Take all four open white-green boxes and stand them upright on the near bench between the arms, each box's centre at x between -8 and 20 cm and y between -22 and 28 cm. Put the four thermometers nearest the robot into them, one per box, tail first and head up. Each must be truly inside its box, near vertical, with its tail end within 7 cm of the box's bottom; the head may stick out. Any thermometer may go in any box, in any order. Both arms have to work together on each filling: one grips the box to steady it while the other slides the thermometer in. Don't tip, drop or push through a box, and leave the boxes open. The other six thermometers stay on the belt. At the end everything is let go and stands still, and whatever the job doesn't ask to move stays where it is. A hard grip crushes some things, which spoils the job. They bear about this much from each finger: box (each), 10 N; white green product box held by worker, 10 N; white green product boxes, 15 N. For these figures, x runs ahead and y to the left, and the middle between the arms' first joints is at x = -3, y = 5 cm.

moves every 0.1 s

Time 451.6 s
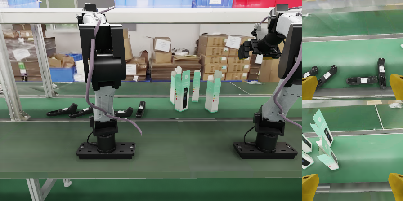C520 R620528465500560580600498502094 L454529467496554584600501504094

R494504500501499500500 L496503503498501500464
R489507500501497500500 L493506505496503501464
R478511502503495501500 L489515509492507502483
R471511504506493502500 L487520513490512503500
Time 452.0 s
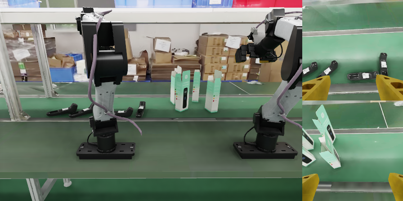C520 R615532466496560580600499506094 L451535467498562578600500502058

R466515505506492503500 L486520516490516504500
R466518505505492504500 L486518517492518505500
R465519505505492504500 L486513518494520506500
R465519504505493504500 L486514518494520507500
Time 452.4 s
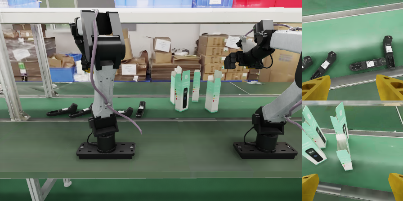C520 R603540468484556582598501519094 L446549470509576565599499487058

R468517503505494504500 L485514518494519507500
R471515503504495503500 L484514517495517508500
R473518504502495503500 L488511519496517508500
R474522506501495502500 L493511520495518507500
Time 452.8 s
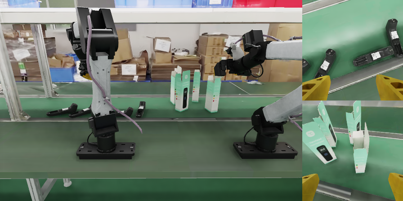C520 R592547469475552582596502527094 L442558474516584552596500471058

R471524506501494503500 L491514523493517509500
R468524504503493503500 L487518526491517510500
R465525503503493503500 L485521528489516512500
R465525503503493503500 L484522529488516514500
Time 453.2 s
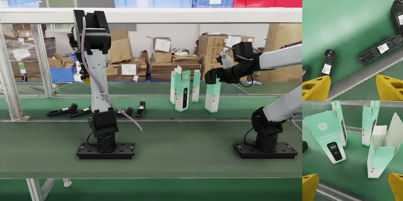C520 R581556471466548581593503537094 L438567480518592535590499456058

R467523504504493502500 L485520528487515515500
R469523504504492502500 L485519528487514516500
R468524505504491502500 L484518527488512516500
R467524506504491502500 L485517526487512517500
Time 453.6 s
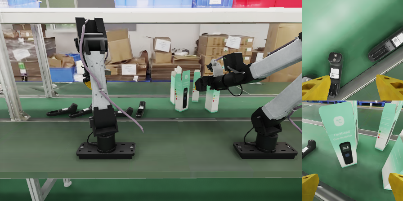C520 R570563473457541580589503546094 L435576486510598516582501443058

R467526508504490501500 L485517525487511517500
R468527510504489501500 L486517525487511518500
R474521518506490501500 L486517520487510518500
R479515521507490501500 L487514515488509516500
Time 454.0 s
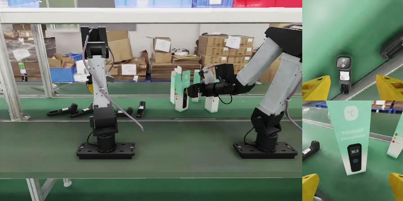C520 R562571479450535579585502553094 L432583491497600497574500433058

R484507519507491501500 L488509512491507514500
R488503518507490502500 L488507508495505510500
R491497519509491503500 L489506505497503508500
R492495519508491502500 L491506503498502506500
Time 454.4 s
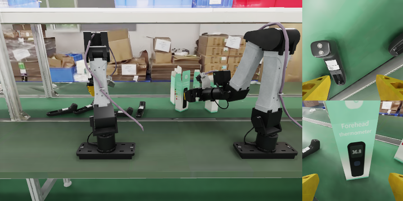C520 R559577484444531577581501558094 L430586492488599489571501429058

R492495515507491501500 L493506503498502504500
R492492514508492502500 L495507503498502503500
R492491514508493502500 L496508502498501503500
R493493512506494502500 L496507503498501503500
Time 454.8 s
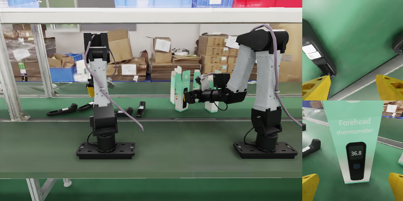C520 R558579486440528575578500563094 L428587491486598487570501429058

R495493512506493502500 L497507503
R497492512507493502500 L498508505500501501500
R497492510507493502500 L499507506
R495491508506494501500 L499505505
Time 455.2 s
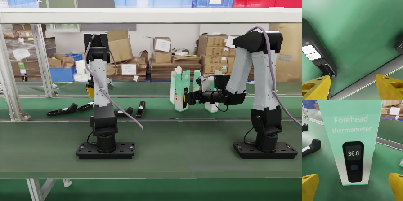C520 R559580488437525573576500565094 L428588491485598486570501429058

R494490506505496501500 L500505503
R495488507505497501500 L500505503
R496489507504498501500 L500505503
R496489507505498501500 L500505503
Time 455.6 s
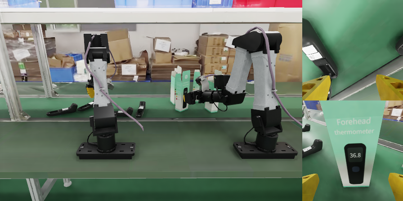C520 R558580489435524572574499567094 L427588491485598487570501428058

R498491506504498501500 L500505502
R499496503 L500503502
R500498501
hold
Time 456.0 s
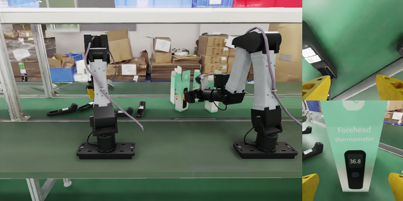C520 R557578490434522572573498568094 L427590491485598486570501428058

L500498502
L500498501
L499498501
L499498501
L500498501
L500498501
L500498501
L500498501
L499493510505498500500
L499488519508497500500
L499484529512494500500
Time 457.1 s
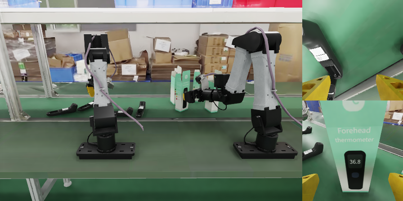C520 R557578490434522572573498568094 L426587495483598491570506428058

L500484534514491500500
L502486536514489499500
L503487538515487498500
L501492537515486497500
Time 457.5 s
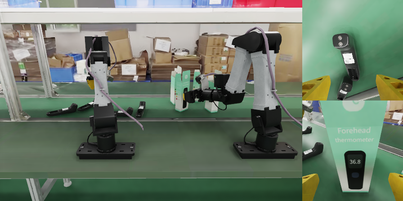C520 R557578490434522572573498568094 L425581508480598506575519437058

L499497532513486497500
L499501525510488497500
L501509514505492497500
L503514506502495496500
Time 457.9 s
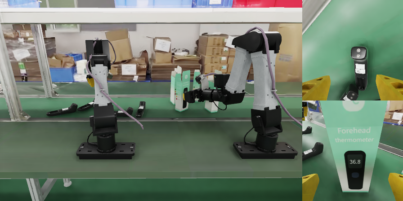C520 R557578490434522572573498568094 L423581516478597515580526446058

L504516501499497496500
L505519497497497496500
L505522495496498496500
L505522495496498496500
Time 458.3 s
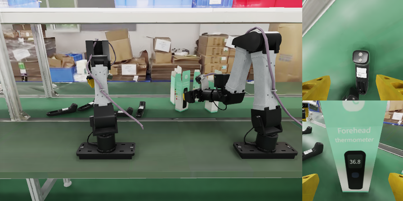C520 R557577490434522572573498568094 L423583517479597515581526447058

L505522494496498496500
L505520495496498496500
L505518495496498496500
L505516495497498497500
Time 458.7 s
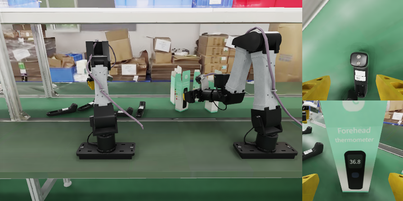C520 R557577490434522572573498568094 L423586517479597514581525447058

L505514496498499497500
L505512495498499497500
L504508495498499497500
L504506496498499497500
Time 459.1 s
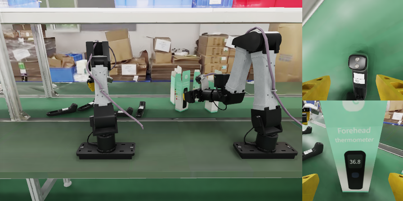C520 R557577490434522572573498568094 L424588516479597513581524447058

L504505496498499497500
L504505496499499497500
L504505496499499497500
L503504496
hold
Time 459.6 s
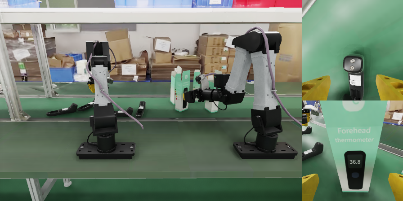C520 R557577490434521572573498568094 L425590515482598511582522447058

L500498500
L499498500
L499498500
L499498500
L499498500
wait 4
R490503506499500500500 L492508498500498501500
R481506512497499500500 L484518496500496501500
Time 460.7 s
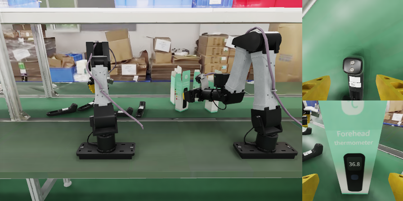C520 R556576492434520572573497568094 L425591516482598512582522448058

R479510520497500500494 L485526496499497500500
R479516521496501499494 L484529497
R485515517497501499488 L494525501499499501500
R489512513498501499490 L505525502498501500500
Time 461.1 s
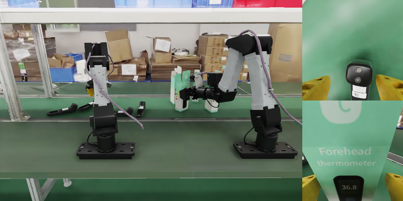C520 R552577499434520573574496568084 L421596516481597513584523450058

R492510505497500499490 L507522500497501500500
R493510500497499499495 L504519499497501500500
R493511497497499499500 L503517498497501500500
R493511497497499499500 L502516498
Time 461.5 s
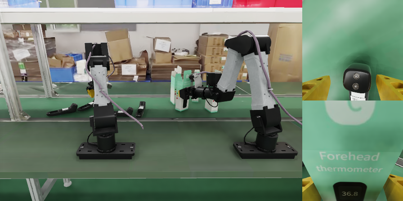C520 R551577501435519573574496567074 L422598516481597513583523450058

R493511497497499499500 L502515498497500500500
R494510497497499499500 L502514499
R495508497497499500490 L501512499497500500460
R498505498498500500490 L500508499498500500460
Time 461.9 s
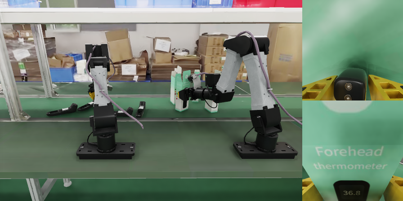C520 R550579500434521573574497568068 L423601516482598511583521449035

R499504499499500500495 L499502500500500500463
R499503499 L499501501500500500468
R500503499 L499501500500500500468
R500503499 L499501500500500500468
R500495499500500501500 L504491501502500501490
R500487500502500501500 L509481502504501501490
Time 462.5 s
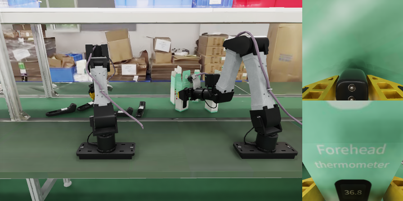C520 R550579500434521572574497568066 L423602516482598511583521449033

R500480499 L509468496504500500490
R501474499 L508455489504500498490
R501474499 L505455491505500498490
R498470496505497502500 L509443494512502493490
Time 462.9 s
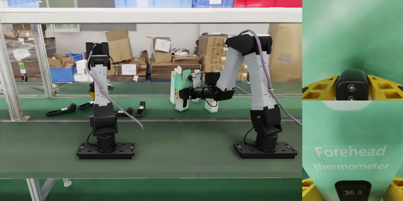C520 R550578500435524572574498568065 L425599513483598509583519448033

R496469493506494501500 L514437495516504487490
R495475484505492501500 L521433491518506482490
R494483476503490500500 L522433489520507479490
R493489472502489500500 L526438486519509479490
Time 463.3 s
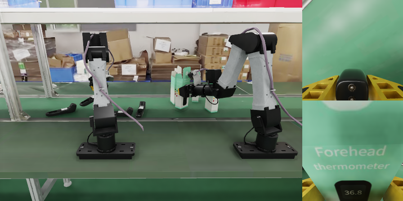C520 R549575497432523569571499570065 L431586510500598522585512448033

R492492470502488500500 L531442484518510479490
R490489471503487500500 L535446483518510479490
R490488471504487500500 L536446482518510479490
R490487471505487500500 L535446480518510479490
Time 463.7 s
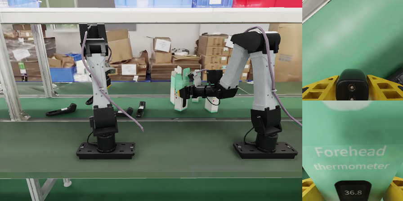C520 R547575491426524563565500576065 L441577504521592532582501443033

R490489470504487500500 L535445480519510480490
R490490470504487500500 L536446479519510480490
R490489470504488500500 L537447478519510480490
R492490473504489500500 L532452481517509483490
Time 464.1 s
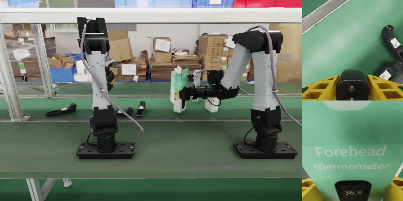C520 R544574485420523556558500582065 L452568499540582541578493438033

R493490473504489500500 L532453480517508483490
R493491473504489500500 L533452478518508482490
R493492473503489500500 L531454478516508483490
R493492474503489500500 L533454478516509484490
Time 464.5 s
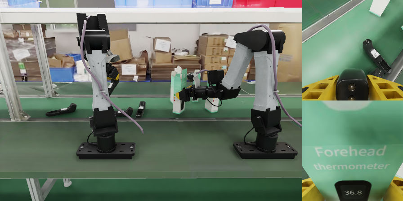C520 R542574480417523550551500586065 L461560494554571546573488433033

R493492474504489500500 L537455478516510483490
R494492474504489501500 L538458477515510484490
R494493472504489501500 L539455475516510483490
R493492471504489501500 L540453472517510482490
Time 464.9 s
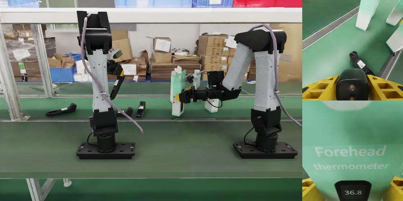C520 R540575475413524544545501589065 L470554488566558549567485427033

R493490473505489501500 L536455472515510482490
R494488473505489501500 L535455470514510482490
R494490472505489501500 L535455469514510481490
R494491472504489501500 L535456468514510482490
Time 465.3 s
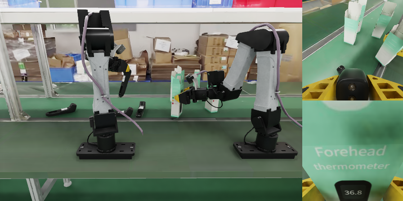C520 R538574470410523537538500592065 L479545482576542549559485421033

R494494471503488501500 L535453466513510482490
R494493471503488501500 L534453464512511482490
R494494470503488501500 L534454462511512482490
R494493469504487501500 L533455460510513483490
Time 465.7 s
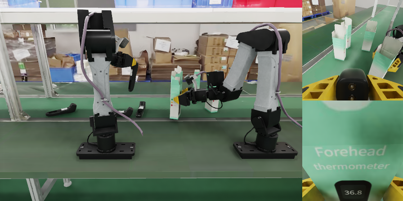C520 R535574464407523529530501595065 L489535476585525547551489414033

R495494469504487501500 L533457458507513485490
R495494469504487501500 L532459457506514486490
R496499469502487500500 L532462457505513489490
R496503468501487500500 L532466456502513491490
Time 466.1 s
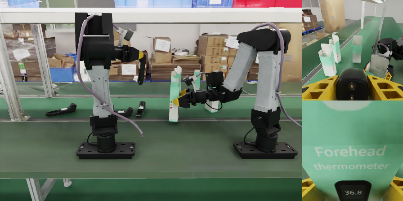C520 R533574458405523520521501598065 L499524467591512539540495408033

R496505469500487500500 L531470457500512493490
R495501473502486501500 L531473459500510494490
R495498478504486501500 L531475460500509495490
R494497481504486501500 L531477461498507496490
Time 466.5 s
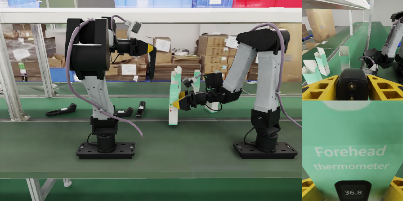C520 R532575453403523512513502599065 L509517458595507529529499404033

R494501484505487502500 L533483470498505496490
R495503488505489502500 L536489478499502495490
R497505490505491502500 L533495485497500495490
R497500493505492503500 L527502492495497496490
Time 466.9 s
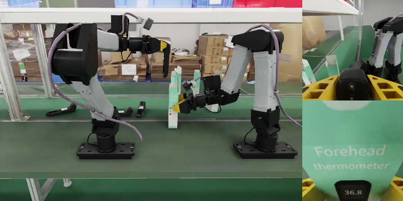C520 R530578451403523504505501600065 L523513450598502519519501402033

R498501494504494502500 L520504497497495497490
R499501495502496501500 L515505499499495498490
R500502495502497500500 L511504500500495498490
R500502495501497500500 L509503501501496499490
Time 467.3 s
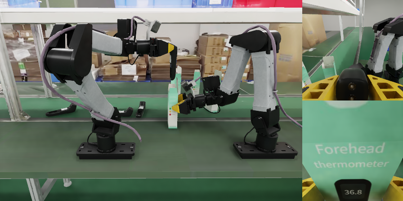C520 R530578450402522502502499600065 L530515449598501521521498402033

R500502495501497500500 L507503500501497499490
R501502496 L504501499502497499490
R501502496 L501502498502498499490
R501502496 L499503498
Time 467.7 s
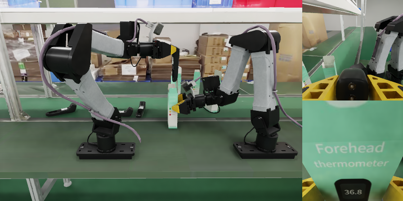C520 R530578450402522501501499600065 L532517450598501522522498402033

R501502496 L499505498
R501502496 L499505497
R501502497 L498502496
R501502497 L498499496
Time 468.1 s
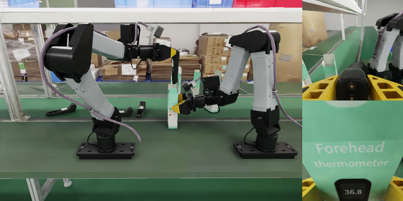C520 R530578450402521501500497600065 L532519450597501522522497403033

R501502497 L498497496
R501502497 L498496495
R501502497 L498497495
R501502498 L498497496
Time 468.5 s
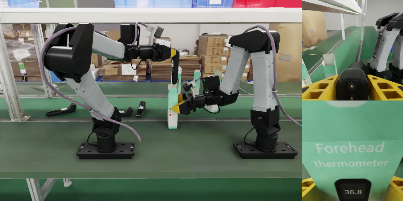C520 R530578450402521501500497600065 L532520450597501522523497403033

R501502498 L498496496
R501501498 L498494495
R501501498 L499495496
R501501498 L500497498
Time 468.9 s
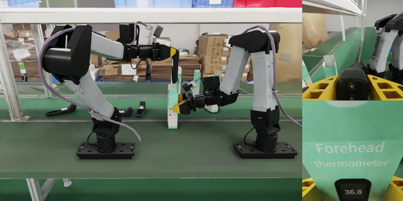C520 R529578450402521500500497600065 L532518449597500523523499403033

R501501498
R501501499
R501501499
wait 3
L494504501500506499490
L489509502501513497490
L489519500499515498490
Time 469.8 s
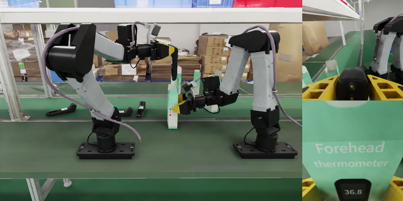C520 R529578450402521500499497600065 L531516450598495520521505402033

L493530496494516500490
L499534491494513501490
L503537491494509502490
L503542494494506503490
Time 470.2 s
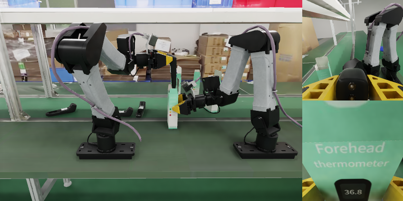C520 R530578449402521500499497600065 L530527449599494508508503400033

L502544498496503502490
L502544499497503501490
L501541499497502501490
L501535499495502502490
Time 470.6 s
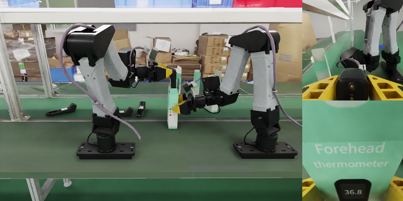C520 R530578449402521500499497600065 L530539449600494507507503400033

L501522499496502502490
L501517499498502501490
L500516498
L500520498497501501490
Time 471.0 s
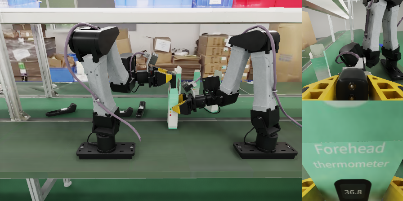C520 R530578449402521500499497600065 L530544449600494507507503400033

L500518498496501502490
L501515499497501502490
L501512499
L500513499
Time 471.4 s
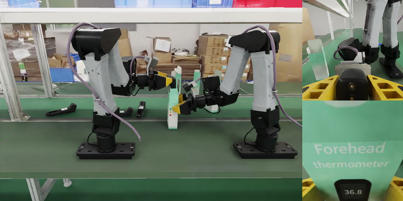C520 R530578449402521500499497600065 L530548448600495507507500400033

L500513499499501500490
L500512500
L500511500497501501490
L500508499497501502490
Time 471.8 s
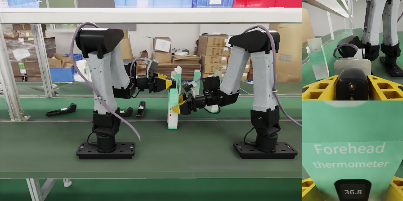C520 R530578449402521500499498600065 L530550448600494507507501400033

L500505499498501501514
L500504499499501501514
L500503499500501501512
L500503499
